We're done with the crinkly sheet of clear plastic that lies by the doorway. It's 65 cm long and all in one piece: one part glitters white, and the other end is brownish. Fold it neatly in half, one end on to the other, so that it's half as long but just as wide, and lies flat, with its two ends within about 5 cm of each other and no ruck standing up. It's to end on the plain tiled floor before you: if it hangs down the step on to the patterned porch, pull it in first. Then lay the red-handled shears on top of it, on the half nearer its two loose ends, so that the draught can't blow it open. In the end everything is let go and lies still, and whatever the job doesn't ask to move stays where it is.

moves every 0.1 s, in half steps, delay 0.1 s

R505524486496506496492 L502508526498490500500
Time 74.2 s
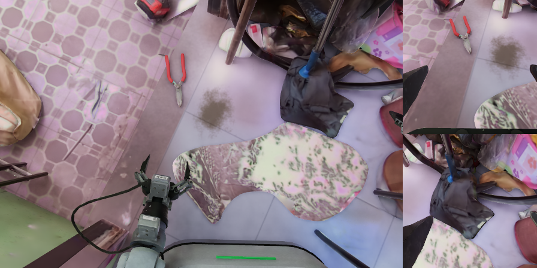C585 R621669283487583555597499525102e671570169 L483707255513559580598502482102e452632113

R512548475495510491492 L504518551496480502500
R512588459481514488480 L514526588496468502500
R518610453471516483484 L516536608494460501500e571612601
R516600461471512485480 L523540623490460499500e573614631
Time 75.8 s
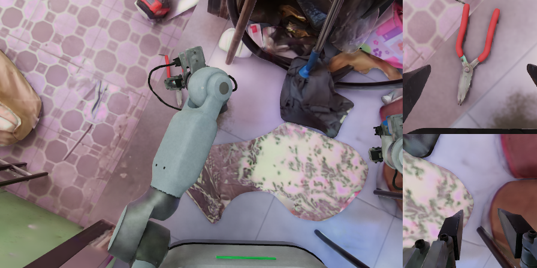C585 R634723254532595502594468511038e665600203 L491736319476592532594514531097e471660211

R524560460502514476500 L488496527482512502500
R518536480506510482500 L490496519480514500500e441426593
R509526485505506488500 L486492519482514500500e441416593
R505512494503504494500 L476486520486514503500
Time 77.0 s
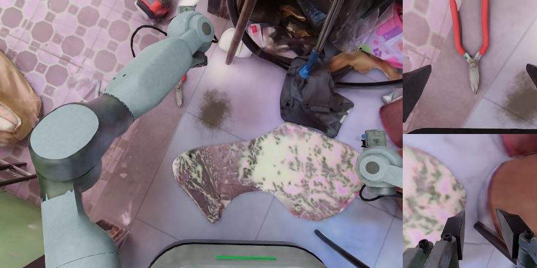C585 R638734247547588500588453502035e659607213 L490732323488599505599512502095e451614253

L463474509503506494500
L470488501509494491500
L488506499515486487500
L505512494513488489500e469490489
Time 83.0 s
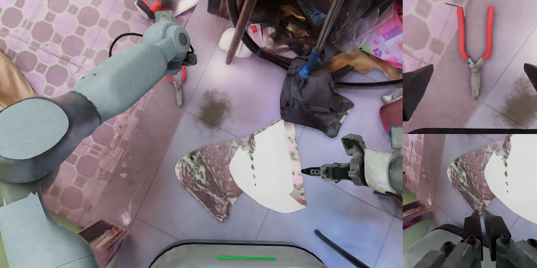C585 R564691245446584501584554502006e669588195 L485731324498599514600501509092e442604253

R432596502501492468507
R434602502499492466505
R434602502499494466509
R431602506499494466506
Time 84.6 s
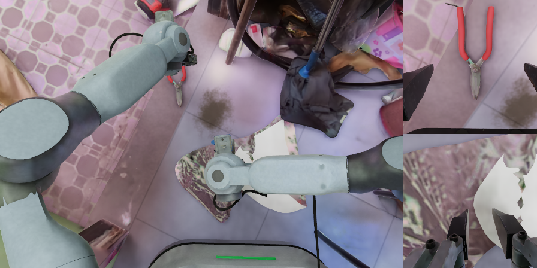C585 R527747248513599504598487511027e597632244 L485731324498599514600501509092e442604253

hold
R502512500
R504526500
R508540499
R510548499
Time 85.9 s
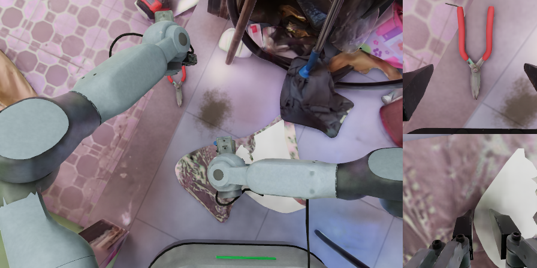C585 R529761248513599505598487511018e595639238 L485731324498599514600501509092e442604253

R496506500500500500484e502518482
R498506496498500500487
R502504498498500500489
R502502498500500500489
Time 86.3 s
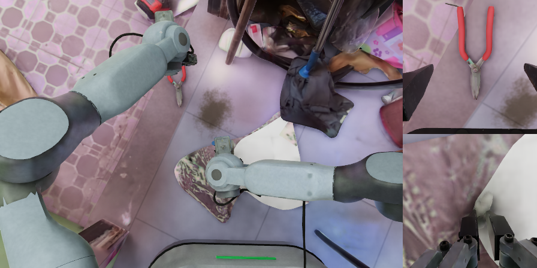C585 R528762248513599505598487512011e595641236 L485731324498599514600501509092e442604253

R502502498500500500490
R502502498
R502502498
hold
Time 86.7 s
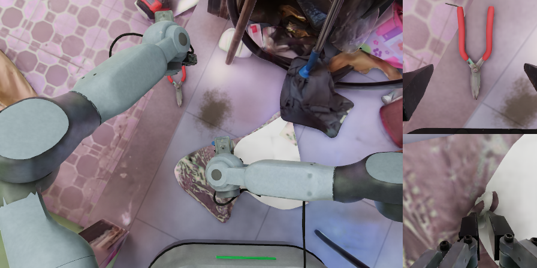C585 R528762248513599505598487512011e595641236 L485731324498599514600501509092e442604253

hold
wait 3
R502498498499500508514
R502496498499500516513
R500490498496500524513
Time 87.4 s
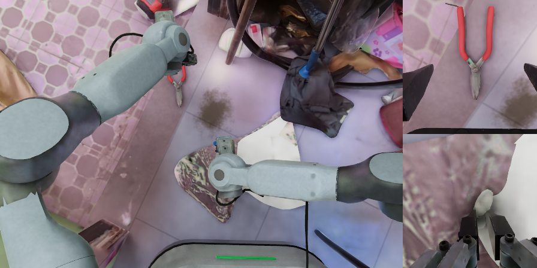C585 R529762248509599505599490512015e598641236 L485731324498599514600501509092e442604253

R494486499495500530507
R496488502498500518500e547498486
R498490504e517504489
R488492499
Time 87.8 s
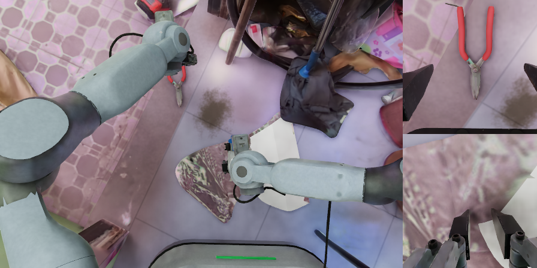C585 R530761248496600503599504511025e609639234 L485731324498599514600501509092e442604253

R492496501
R495496506
R496496504
R496496504
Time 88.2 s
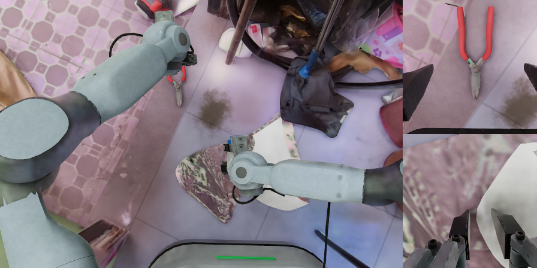C585 R529761248495600502599504511025e609640234 L485731324498599514600501509092e442604253

R496496504
R496498504
hold
hold
hold
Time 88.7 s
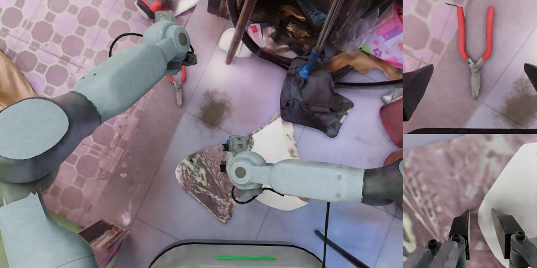C585 R528760248495600503599505511025e608640234 L485731324498599514600501509092e442604253

hold
hold
hold
hold
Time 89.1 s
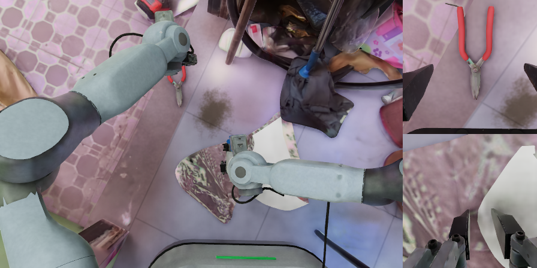C585 R528760248495600503599504511025e608640234 L485731324498599514600501509092e442604253

hold
R500504496500506500500
R499506494500512500500
R499508492500510500487
R501506492498504500487
R500506496500500500478
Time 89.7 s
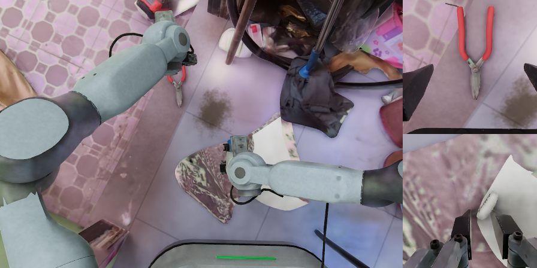C585 R528761248495600503600504507019e608641233 L485731324498599514600501509092e442604253

R500506498500500500485
R500504496500500500489
R503504492498500500490e503508490
R501504492498500500490e503508490
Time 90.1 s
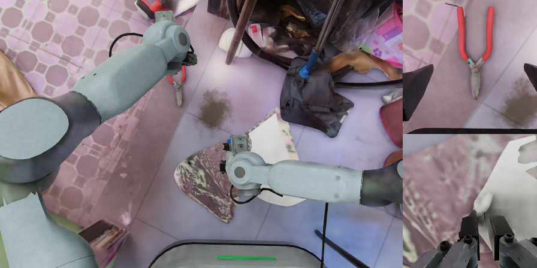C585 R528762248495600504600505507011e608641233 L485731324498599514600501509092e442604253

R503504494
R504502496
R504502496
R502502496
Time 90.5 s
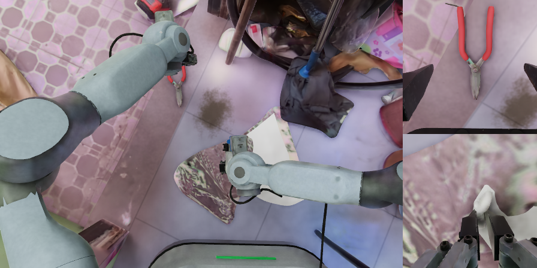C585 R528762248495600503600505507011e608642232 L485731324498599514600501509092e442604253

hold
hold
hold
hold
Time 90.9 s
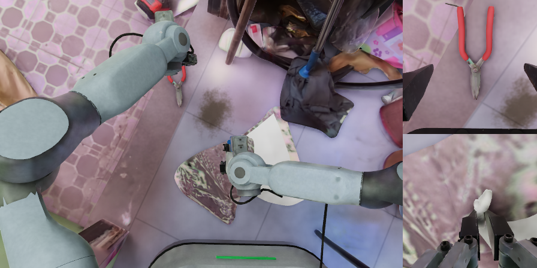C585 R528762247495600503600504507011e609642232 L485731324498599514600501509092e442604253

hold
R500488500498500504490
R502476500495500510490
R502458504491500515490
R499446508490498519490
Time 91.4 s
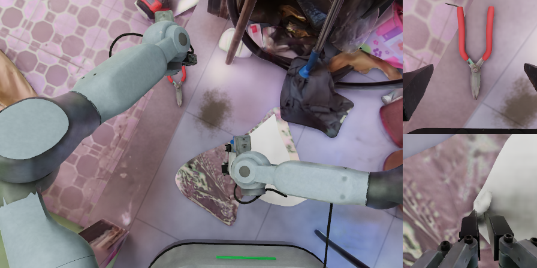C585 R529760246491600499599509506010e612640232 L485731324498599514600501509092e442604253

R499444512492498519490
R501446508492498519490
R501454508494498518490
R501460508497500516490
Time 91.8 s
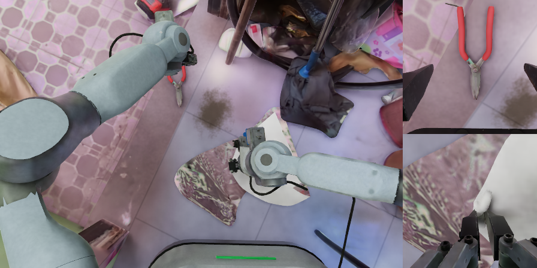C585 R530750246479597493597522506010e622635231 L485731324498599514600501509092e442604253

R499470506497500512490
R499476506497500508490
R497486506
R497492506
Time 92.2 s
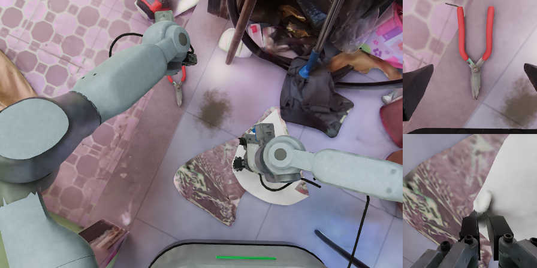C585 R530746247472596490596528505010e627632230 L485731324498599514600501509092e442604253

R498494504
R498494504
R498496504
hold
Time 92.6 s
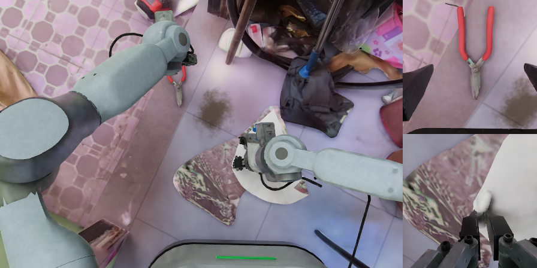C585 R530745247472595490596529506010e628632230 L485731324498599514600501509092e442604253

hold
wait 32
R506482501497498508491
R510462503497498514491
R527436510494500520491
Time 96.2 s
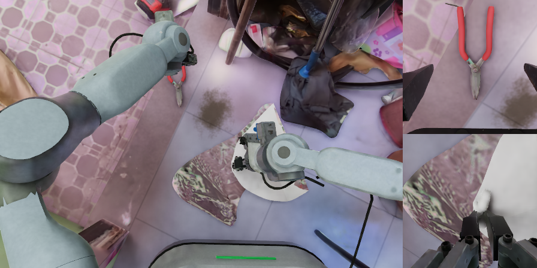C585 R530741247467594489594534506009e632629229 L485731324498599514600501509092e442604253

R529418509492500527491
R543414516491500529491
R547416516492498527491e568430478
R553420519494498526491e560426481
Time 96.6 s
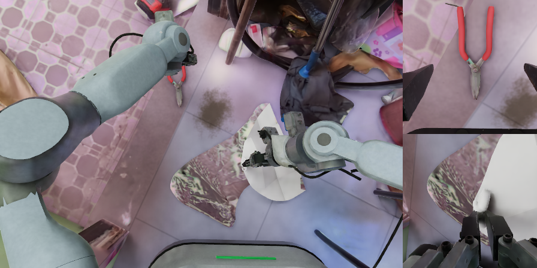C585 R536727248451585482586551504009e644620225 L485731324498599514600501509092e442604253

R557424517494498524491
R553436513494498518491
R545442512497498516491
R541436510497498514491
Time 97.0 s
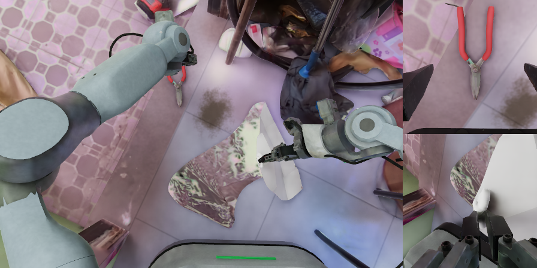C585 R544709251435573477574567503009e652601225 L485731324498599514600501509092e442604253

R545432508495498514491e492368543
R528422506495498512491e487378535
R522424506497498508491
R498432500499500506491
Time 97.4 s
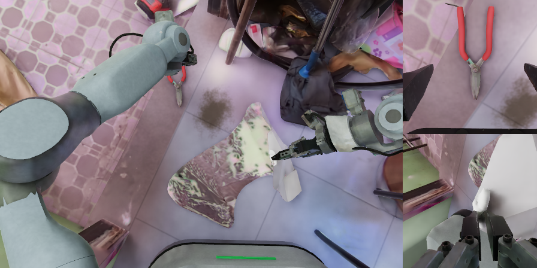C585 R548695252429566474568574501009e652582231 L485731324498599514600501509092e442604253

R489444493500500504491
R483458490e489454507
R487470493e483454513
R494488495
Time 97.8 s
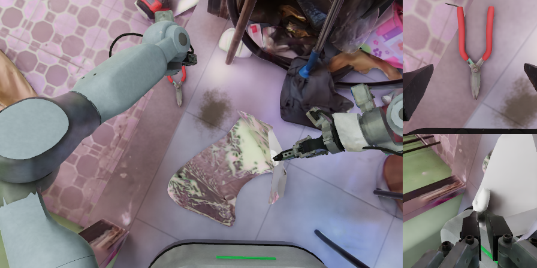C585 R546685252427563474565576501009e651572232 L485731324498599514600501509092e442604253

hold
R502504500
R502504502
hold
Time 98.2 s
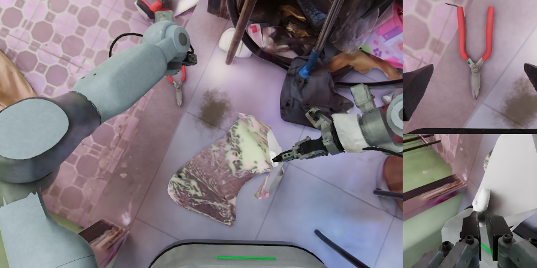C585 R545683251427563474565576501009e650569233 L485731324498599514600501509092e442604253

hold
hold
hold
hold
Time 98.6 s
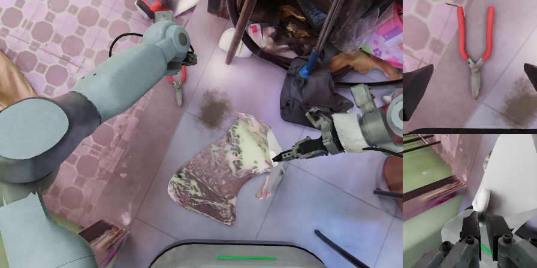C585 R545684251427563474565576501009e650569233 L485731324498599514600501509092e442604253

hold
hold
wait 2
R480504494
R461508488500502498492
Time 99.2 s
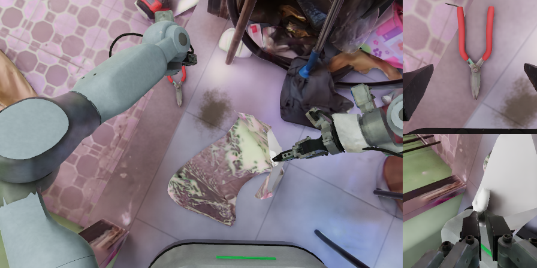C585 R545684252427564474566575501009e649569234 L485731324498599514600501509092e442604253

R432514478500500496492
R416520474502500496492e441500555
R408528470502498496492e434512560
R413536466501496494492
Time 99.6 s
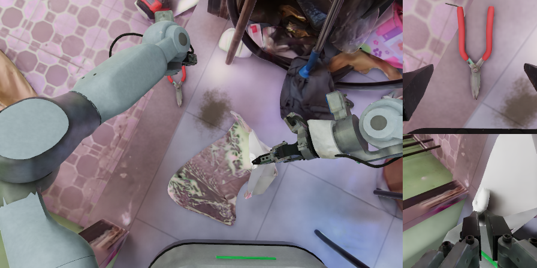C585 R532688249429566477568574501009e641570241 L485731324498599514600501509092e442604253

R410540470501498494492
R412544474503498494492
R418552477503498494492e453578528
R420558479501498494492e460594519
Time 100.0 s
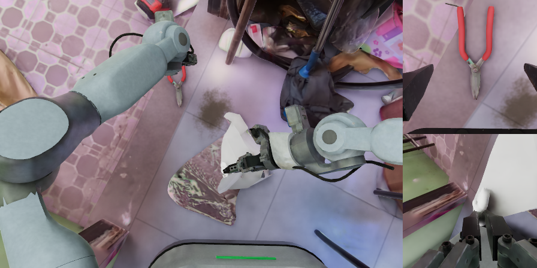C585 R515697244432570477571570503009e627578251 L485731324498599514600501509092e442604253

R419562481500500496492
R423564481503498494492
R436574478505498488492e447590505
R442578479505498486492e454602494
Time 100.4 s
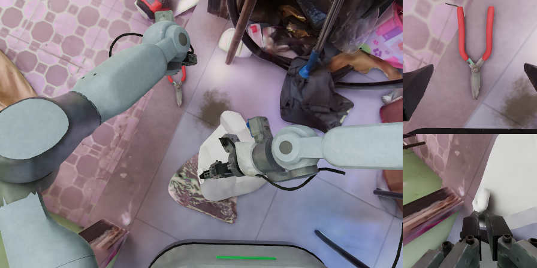C585 R501711240437574478575566506009e616594255 L485731324498599514600501509092e442604253

R442578477505500488492
R446580479507498487492
R455586482507496485492e444594477
R461592482505496484492e453604464
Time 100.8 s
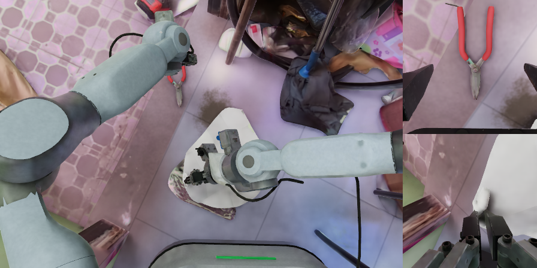C585 R490729236447583482582555513009e602612254 L485731324498599514600501509092e442604253

R463588483503500488492
R465582485505498488492
R481574492505498488492e459570460
R488566495505498488492e476570456
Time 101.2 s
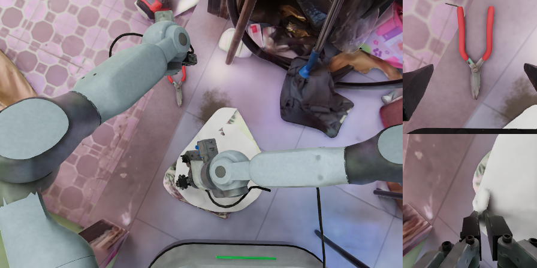C585 R484746234455588485587547517009e592627248 L485731324498599514600501509092e442604253

R489548493501502494492
R488532495500500496492
R496516498
R500506498e503514488
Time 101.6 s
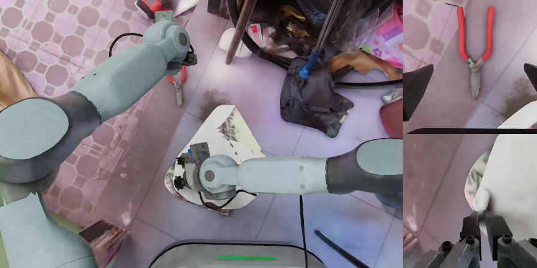C585 R482753233458590486588544516009e589635243 L485731324498599514600501509092e442604253

Re507512491
hold
hold
hold
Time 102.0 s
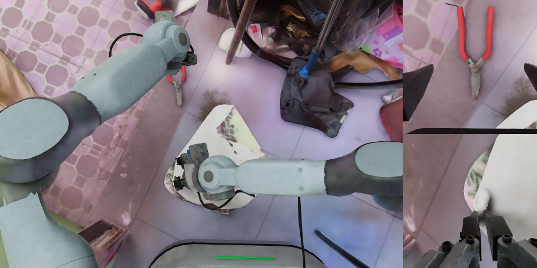C585 R482753233458590486588544517009e589636242 L485731324498599514600501509092e442604253

hold
hold
hold
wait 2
R498508498502500496492
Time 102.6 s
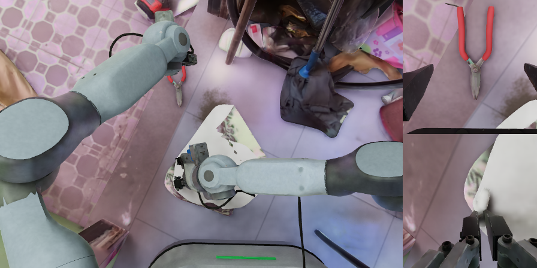C585 R482753233458590485588544517009e589636242 L485731324498599514600501509092e442604253

R496514498505500494492
R490518495505502492492
R491522493505502490492e483534470
R493520493505500492492e491538465
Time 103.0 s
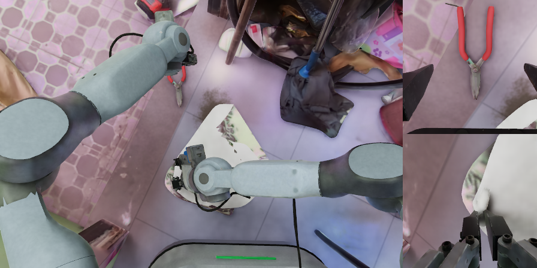C585 R482756233464593489591538518009e586638240 L485731324498599514600501509092e442604253

R491514489502502496492
R491504493500500498516
R488498495500500500516
R492484497500500502523e511514485
